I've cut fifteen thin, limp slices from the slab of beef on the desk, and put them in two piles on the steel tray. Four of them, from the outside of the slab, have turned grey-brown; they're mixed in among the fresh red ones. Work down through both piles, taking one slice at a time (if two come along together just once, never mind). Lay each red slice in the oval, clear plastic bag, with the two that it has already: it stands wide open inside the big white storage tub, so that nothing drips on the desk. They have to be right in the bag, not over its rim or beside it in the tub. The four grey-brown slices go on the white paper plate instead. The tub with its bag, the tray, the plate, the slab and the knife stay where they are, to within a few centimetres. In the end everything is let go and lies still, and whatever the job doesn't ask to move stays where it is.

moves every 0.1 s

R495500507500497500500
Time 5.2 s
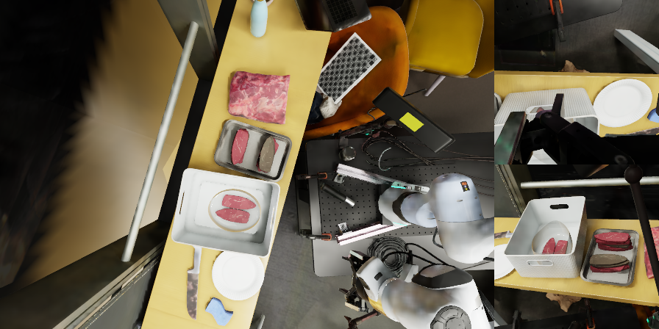C588 R570706172478597490483486402089e697626217

R491500514500494500500
R481502530500488500500
R472503544500483500500
R462508559501479500500
R455512568502476499500
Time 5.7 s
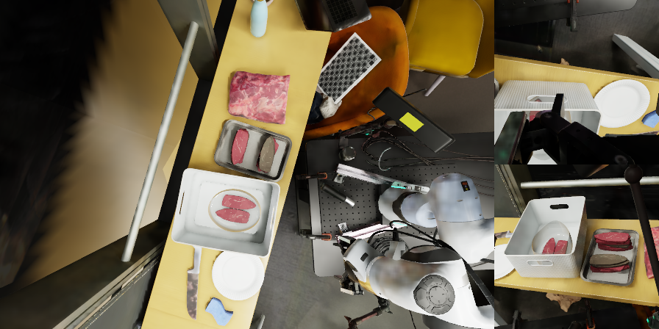C588 R563707185481597486499485401089e692623219

R451516572504472497500
R447517573506470496500
R445520573508468495500
R443524573509467494500
R444528573511466494500
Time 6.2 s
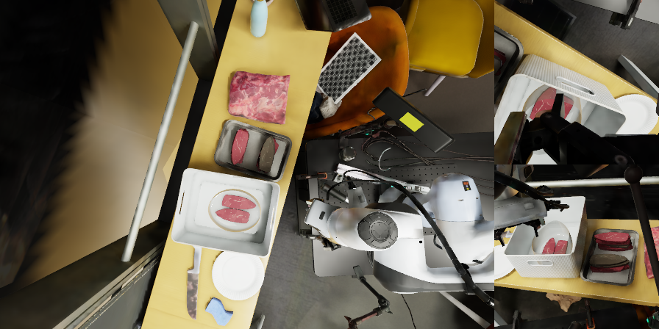C588 R548714211490598486534490407089e671615221

R444531574511465494500
R445534573512465495500
R445535573511465496500
R446538573510465497500
R446539573509466498500
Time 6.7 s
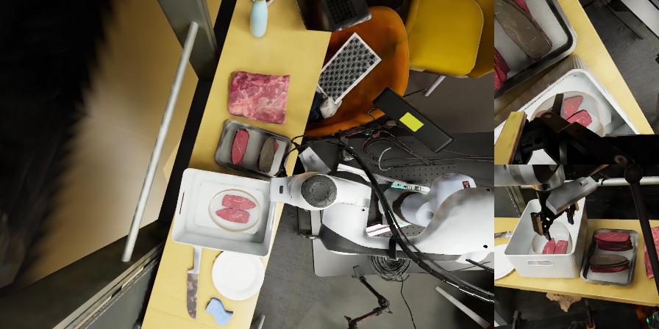C588 R532727236498600495570497428089e642613221

R447542573507468499500
R448544572505470500500
R451542564503473500500
R454539557501475500500
R461532545501480501500
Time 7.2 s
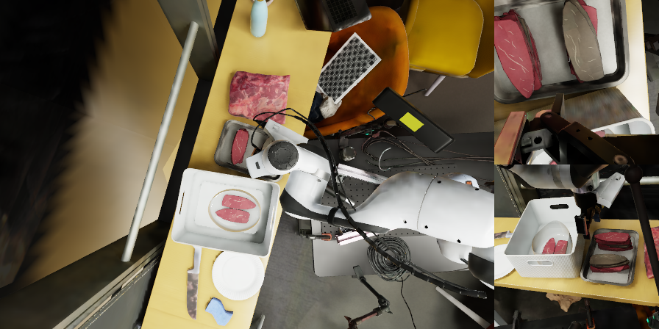C588 R519742260501600500590499456089e618619222

R465526535500483501500
R473517524500489502500
R478510516499493502500
R483504508499496502500
R486500504499498502500
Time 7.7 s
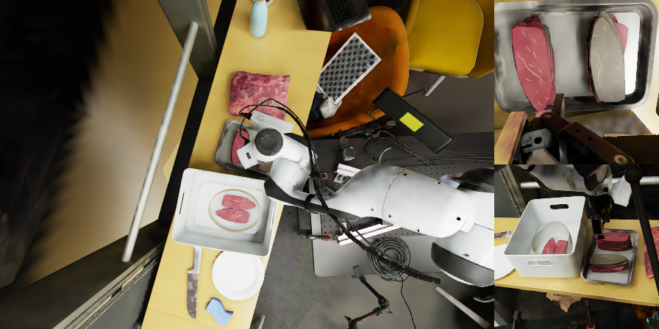C588 R513749268502600501594499467089e607625224

R489497501
R491497500
R493497499
R493497499
R494498500
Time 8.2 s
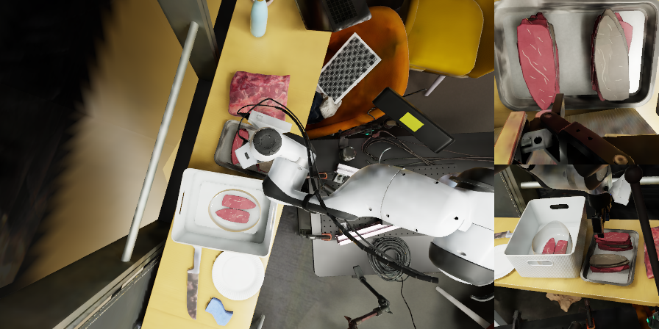C588 R512749268501600501594500467089e606625224

R496499500
hold
hold
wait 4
R494503503
R488506505
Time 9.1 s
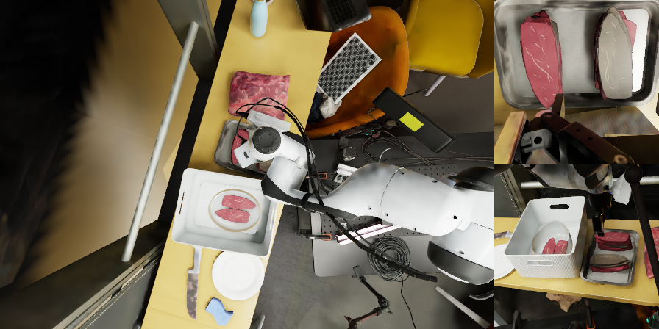C588 R510749268500600500595500467089e605627225

R475516510500499500500
R465524514
R455540518500496499500
R449552521500495499500
R455559519500495499500
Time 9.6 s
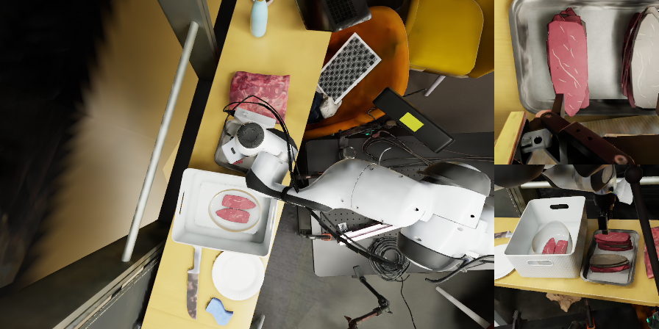C588 R498759273499600500596501470089e595636227

R462561516500497499500
R472554512
R478545509
R484532506
R489522504
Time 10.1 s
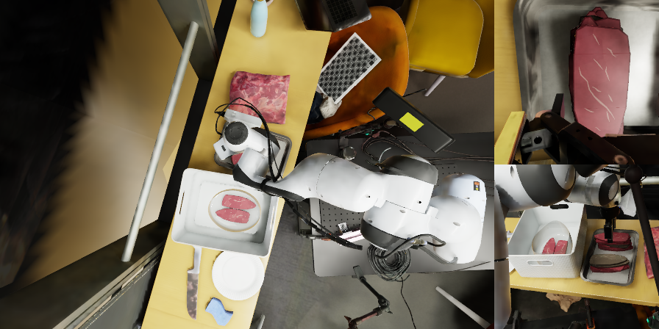C588 R491778276501600499596499472089e583651232

R492513502
R494507501
R495502501
R496500501
R496499501
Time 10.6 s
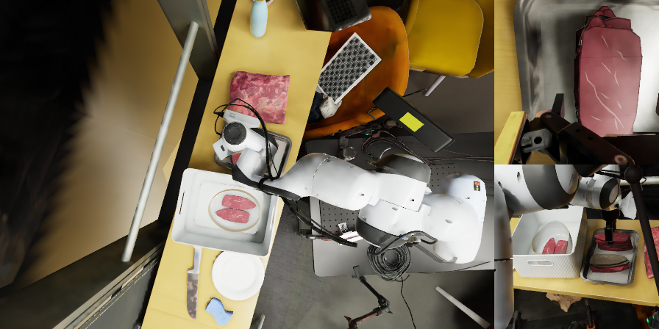C588 R490781277501600499596499472089e582653232

R497499501
R497499500
R498500500
hold
hold
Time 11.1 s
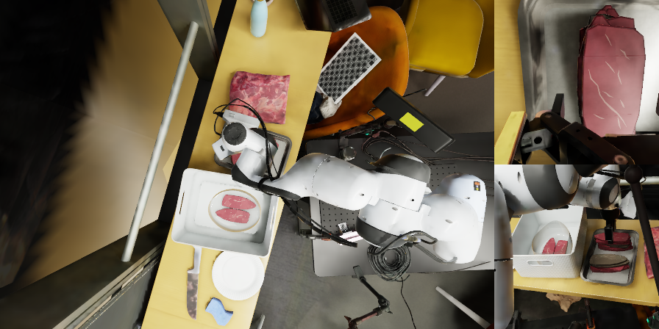C588 R489781277500600500596500472089e582653232

hold
hold
hold
R500499500500500500460
R500498500500500500460
R500498500500500500460
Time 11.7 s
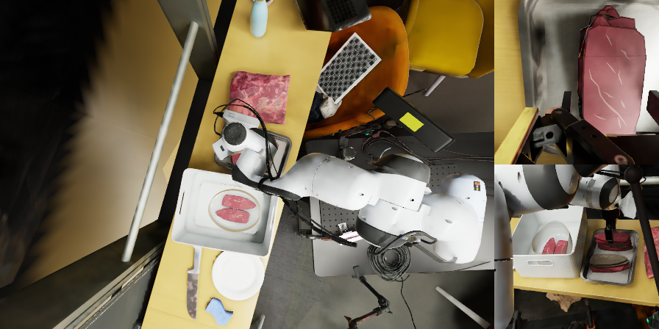C588 R489781277499600500596500472070e582654232

R500498500500500500460
R500498500500500500471
R501499500500500500479
R501499500500500499479
R501499500500500499479
R501493500
R501487500
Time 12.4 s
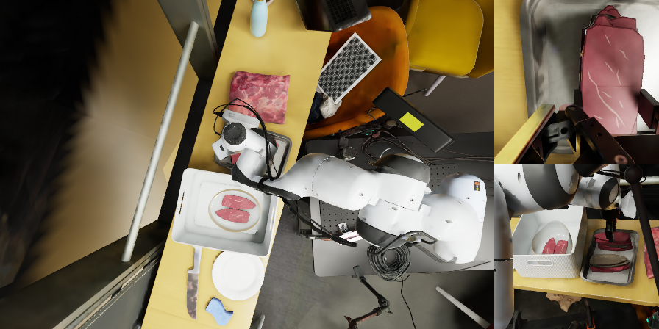C588 R489780277499600500596501472056e582653232

R502473500
R503459499
R505439499500501499490
R507424499500502498490
R509415496501503498490
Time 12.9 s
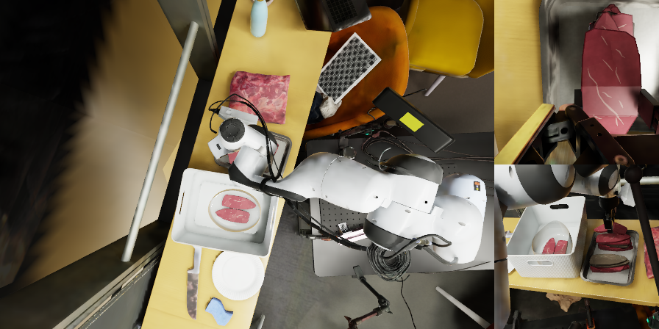C588 R486766276498600499596502473056e585648232

R511413493501504498490
R512425485502505497490
R513439477502505497490
R512462474502505497490
R512480474502504497490
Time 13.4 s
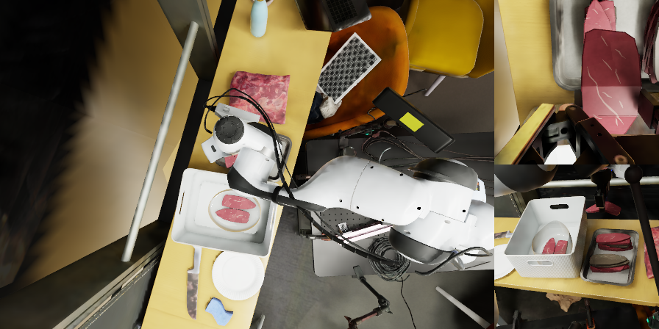C588 R485741270497600498595503470056e593637229

R514493483503504496490
R515499491503503496490
R515499497503503497490
R514497500502503497490
R513496501502503498490
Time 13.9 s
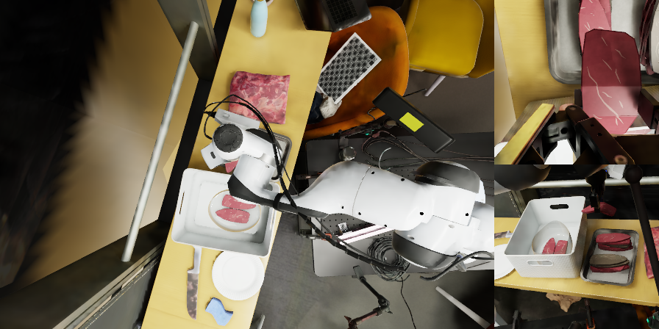C588 R486742267498600498595501469056e594636227

R513495501502503498490
R512495500502502498490
R509496498
R505497498
R502499499
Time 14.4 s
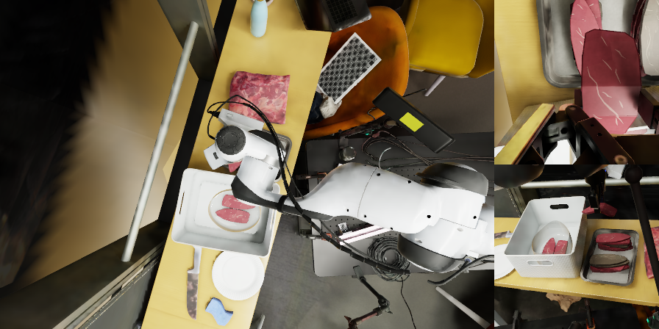C588 R489740267500600500595500467056e596634226

hold
R499501501
R498501501
R498501501
R498501501
R498501501
R498501501
R498501501
R498501501
R497501491500508500490
R496501482500516500490
R495501462500529500490
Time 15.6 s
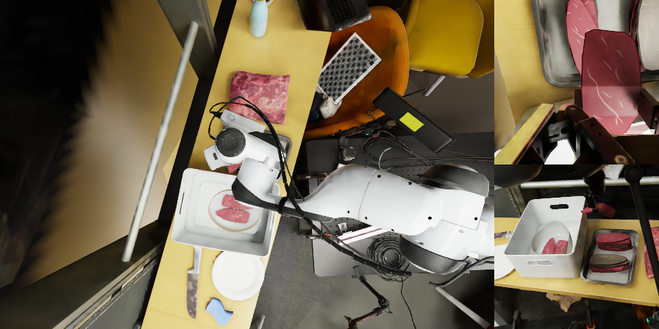C588 R489740265500600500591500459056e596634225

R495501446500539500490
R496502428501548502490
R498501442501537502490
R499500438503540504490
R502499460503529504490
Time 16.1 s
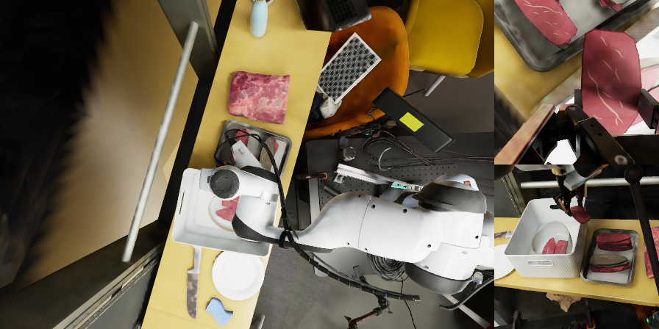C588 R486741242500600502561502421056e596633216

R501501455506535505490
R502501465505528504490
R501504453507535505490
R501503461506528505490
R499517451509534505490
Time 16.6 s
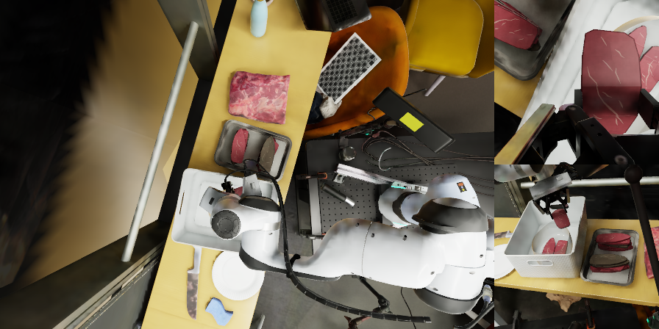C588 R486743225499599510526510404056e597633207

R497531443511540504490
R496557455511539503490
R495580470510535502490
R491586496507523501490
R489583515505514502490
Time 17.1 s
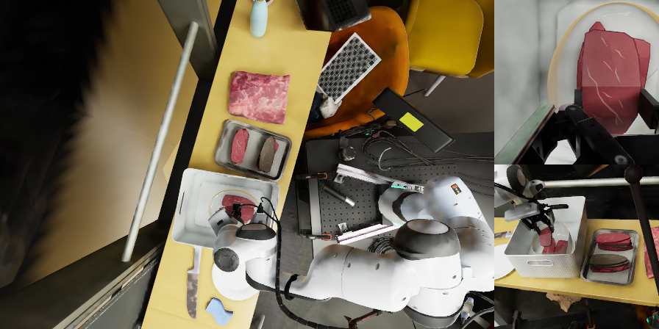C588 R488763211505598520487521403056e591641197

R488569523502507502490
R489555521500504502490
R489539514498503502490
R490529507498502502490
R490520501497501502490
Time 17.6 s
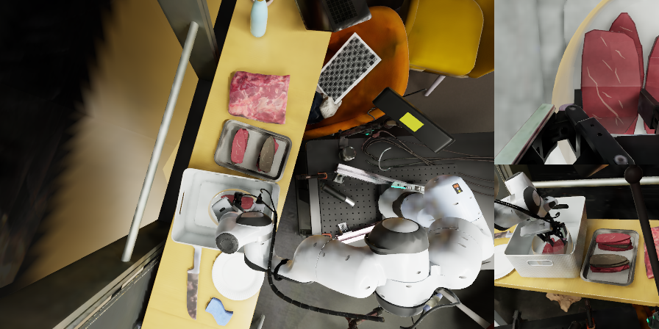C588 R488781219505597524483525405056e584651196

R491515498497501502490
R492510496496501502490
R493508495496501501490
R493507495496501501490
R493506495497501501490
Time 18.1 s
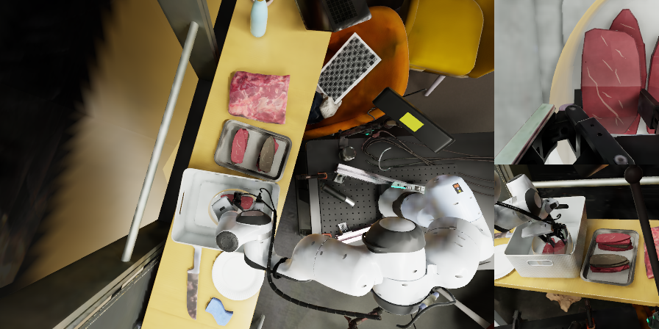C588 R487783219505597524482524405056e583652196

R493506496497500501490
R494506496497500501490
R495506497
R496505498
R497503499
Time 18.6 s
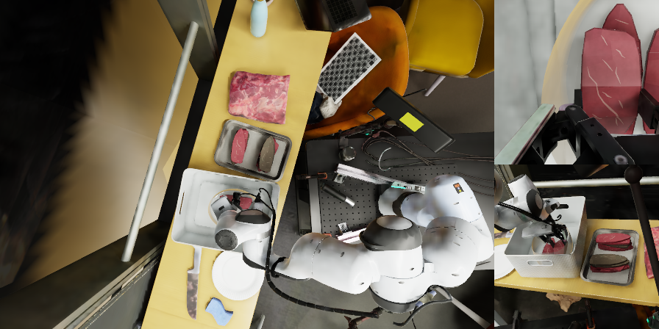C588 R486784218504598522481522404056e582653197

hold
hold
hold
hold
hold
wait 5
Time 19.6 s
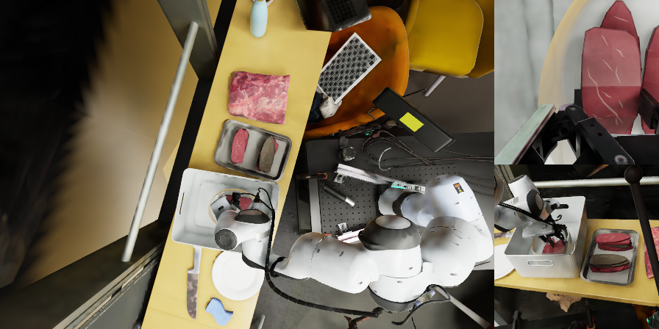C588 R485785218504598521482521404056e582654197

R501498501500500500514
R501498501500500500512
R501493500500500500512
R501487498
R501471496
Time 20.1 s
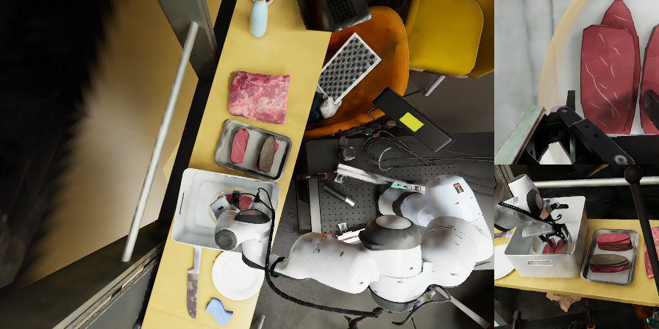C588 R485784218503598521482521404068e583653197

R502455495
R506433497500496499500
R512416501500491498500
R522410517499483498521
R533411530498477498521
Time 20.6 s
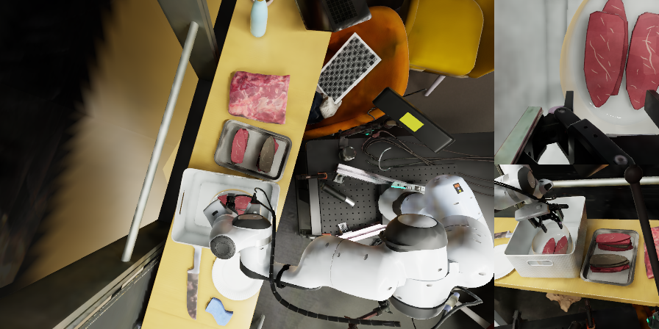C588 R482760218499598519492518402077e590642201

R547427549496470497518
R558443562495465496508
R565463571493461495500
R567477572492458496500
R565491570492455496500
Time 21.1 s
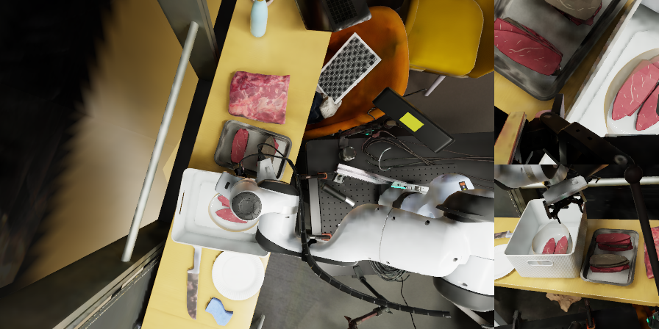C588 R496742240497599511531512406089e605626213

R563500566492454496500
R556518560493454496500
R550533555494455497500
R538555541495457498500
R527572529497458499500
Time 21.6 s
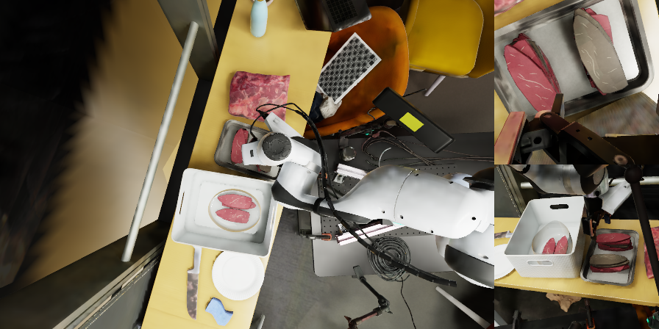C588 R516748265499600501578501438089e612622224

R514578514499462499500
R504580503500465499500
R498569496500472500500
R494558494500477500500
R493542496499486500500
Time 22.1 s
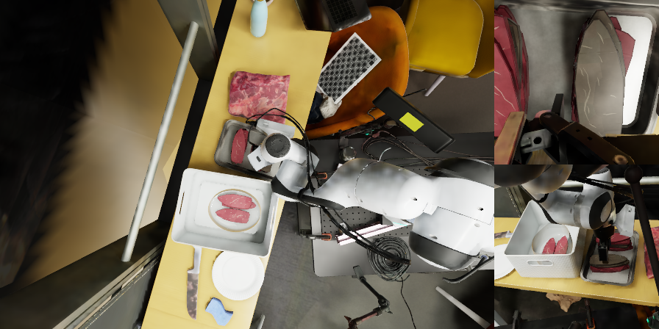C588 R520776267500600500598500478089e599632229

R492530498499493501500
R492519500
R493513501
R494508501
R495505501
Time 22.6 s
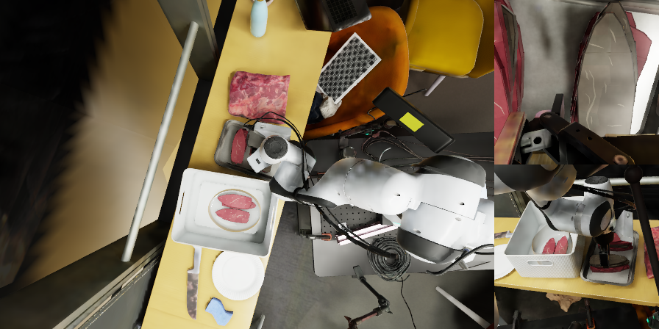C588 R520782267500600500598500482089e596635230

R495504501
R496503501
R496504501
R497504501
R497504501
R498503501
R498502500
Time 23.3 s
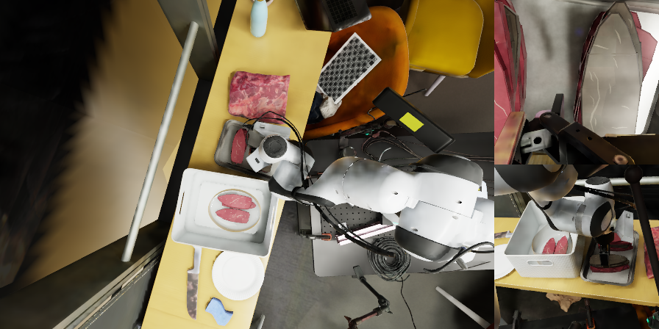C588 R519782267499600500598500482089e595636231

hold
hold
hold
hold
hold
R501498499500500499460
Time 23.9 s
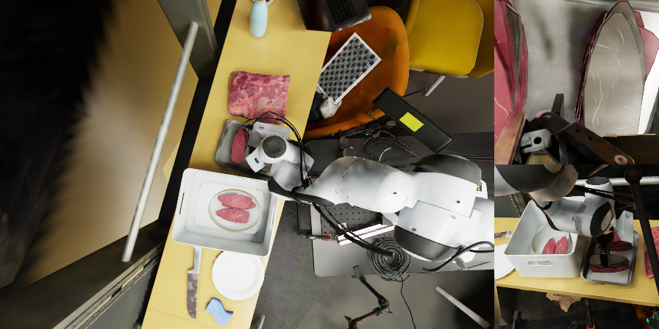C588 R518783267499600500598501482088e595636231

R501498499500499499460
R501498499500499499460
R502498499500499499460
R502498499500499499471
R502498499500500500479
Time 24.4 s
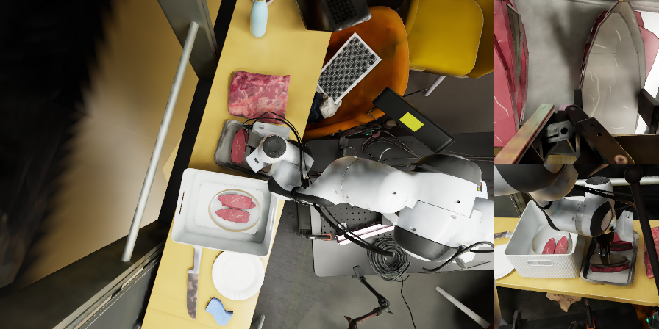C588 R518783267499600499598501482056e595636231

R502498499500500500479
R502498499500500500479
R502493499
R502487499
R502473499
R502460499501502499490
R503442500501504499490
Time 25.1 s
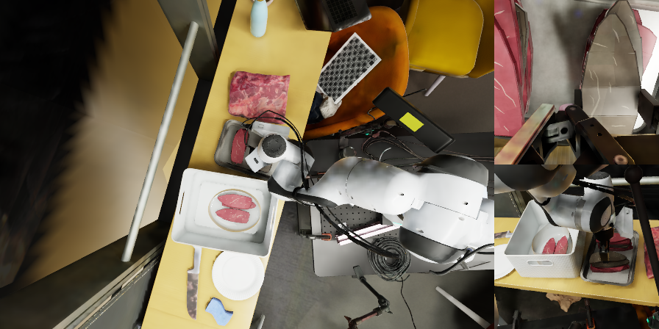C588 R517777267499600499598500482056e598633230

R504429500501506499490
R505421500501509500490
R506418499501510500490
R507426498502510499490
R507435497502510499490
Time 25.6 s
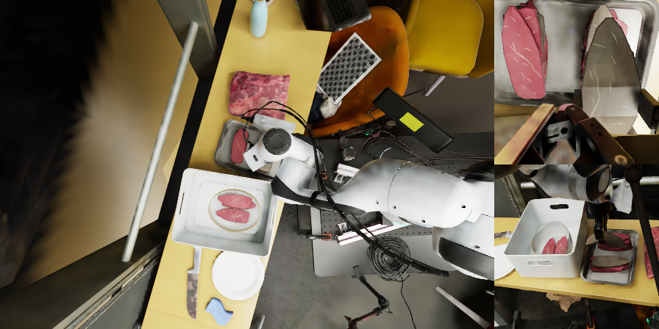C588 R517750266499600498597501475056e611623227

R505454494502509499490
R503469493502508499490
R503484496502506499490
R503494499502505499490
R503498502502504499490
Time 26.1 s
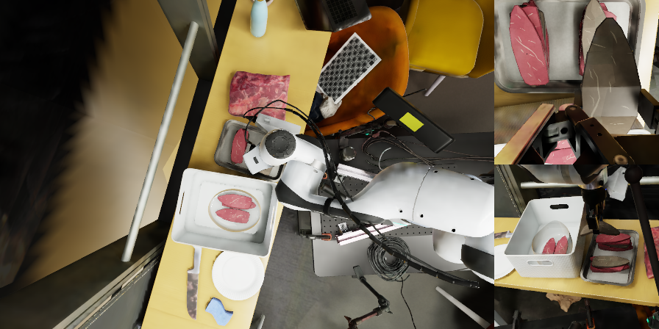C588 R517740263499600498595501470056e617620225

R503499503502503499490
R503499503502503499490
R503499503502503499490
R503499503
R502499502
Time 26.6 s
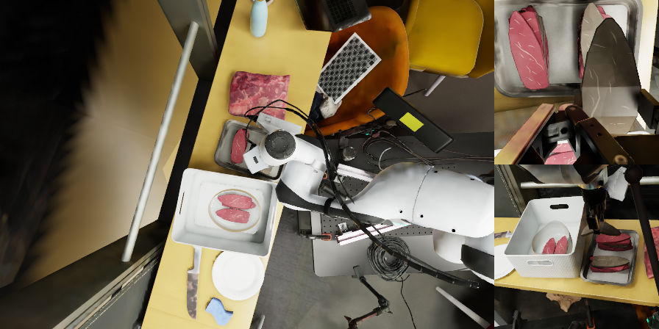C588 R517740264499600500595500468056e617620225

hold
hold
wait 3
R498498491
R496498483
R491496466500499500490
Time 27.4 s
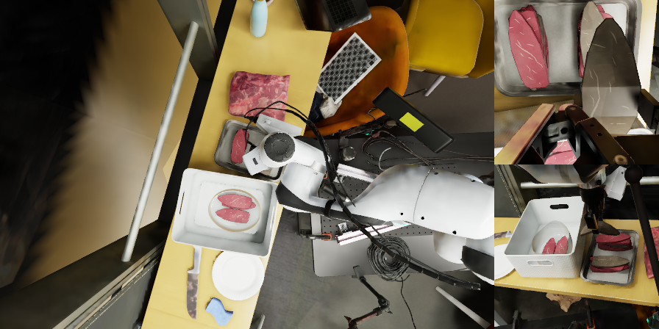C588 R517740262500600500594500467056e617620224

R486495452
R481493434500498500490
R478491423500497500490
R475490418
R473489418500497500490
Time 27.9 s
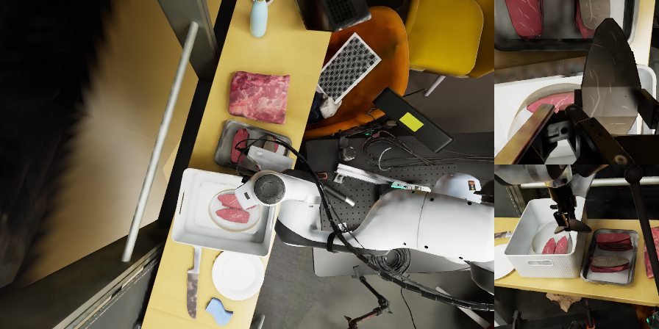C588 R510737236500600500595500470056e617619219

R471489419
R470491421500498500490
R468493421500498500490
R466497421500497499490
R464500420500497499490
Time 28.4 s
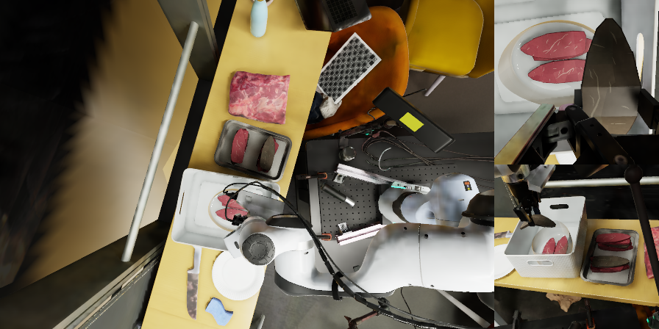C588 R502731205499600500596501474056e615620213

R462502419500497499490
R461504418
R460504417500498499490
R460506416500498498490
R459507416499497498490
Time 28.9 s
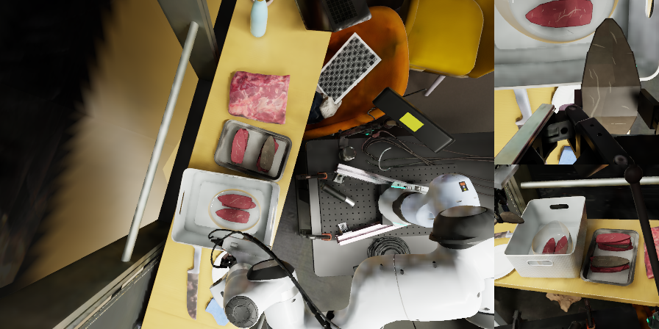C588 R494729177498600501597502477056e606626205

R459511415499497499490
R458515415
R460532420499498499490
R462548425
R467570443
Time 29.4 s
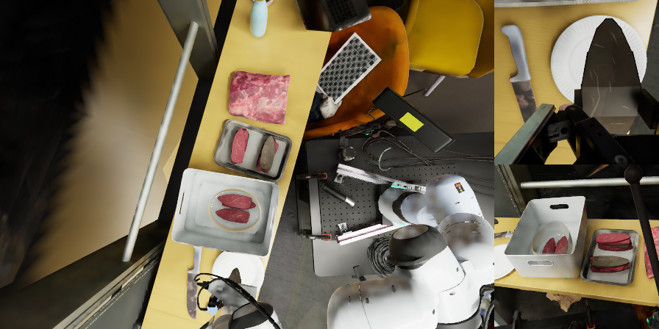C588 R484733145498600501598502481056e593641194

R472587459499499498490
R478597477
R481600488
R485591496
R488581500
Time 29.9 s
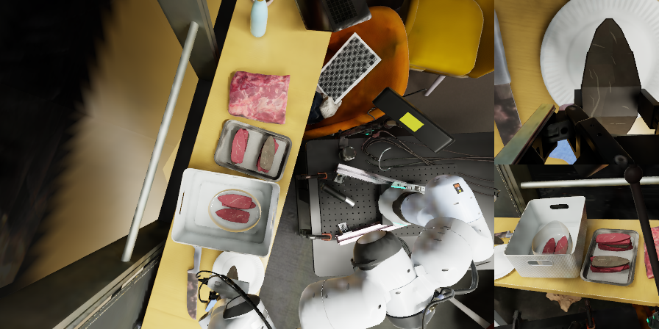C588 R481765138501600503598499482056e583659187

R490567503497500501490
R491558505497500501490
R491548505497500501490
R492542504
R493535503
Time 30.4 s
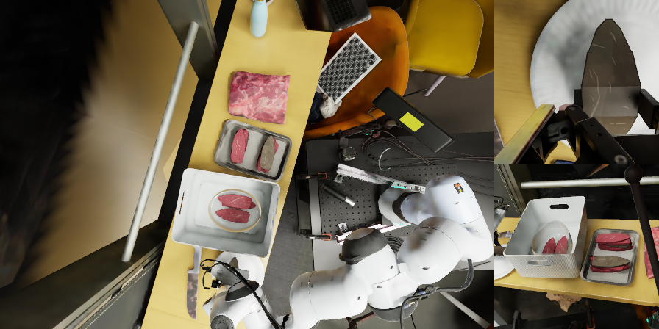C588 R481782141501600502598500481056e579667187

R493530502
R493525501
R493521501
R493517500
R493514499
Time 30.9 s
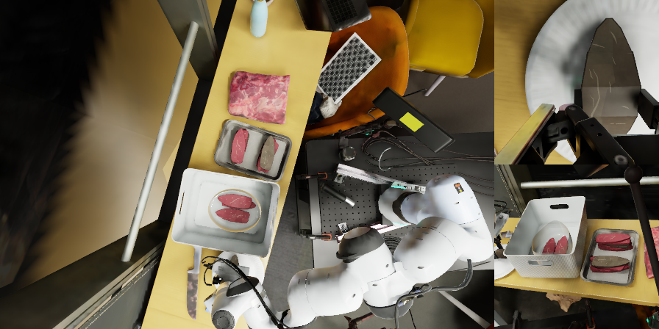C588 R481787141501600502598500481056e578669187

R493513499
R493513499
R494512499
R496509499
R498505498
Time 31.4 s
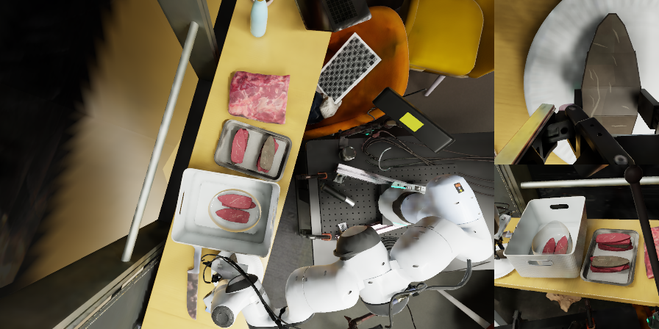C588 R479790142500600501598500481056e577671187

R499501498
R500498497
R501497498
R502498499
R503499500
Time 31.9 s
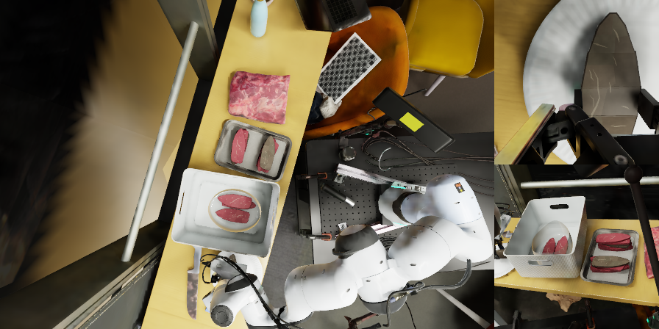C588 R479790141500600500598500482056e577673188

R503499501
R503499501
R503499501
R503499501
R503499501
R503499501501500500514
R503499501501500500512
R503493501501500500512
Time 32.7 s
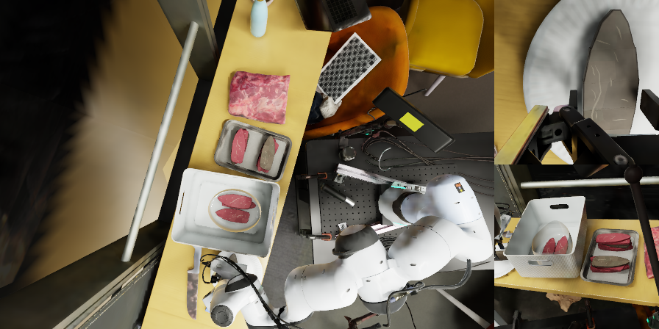C588 R479790141500600500598500482066e577672188

R503488501
R503471503501500500521
R504456504501500500521
R505434509501500499518
R507419514501500499508
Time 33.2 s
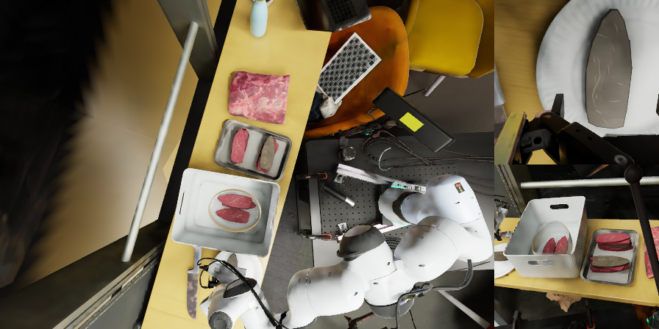C588 R477778141498600500598501482089e579666189

R509412526
R511412537
R514425554
R516437567
R517456578
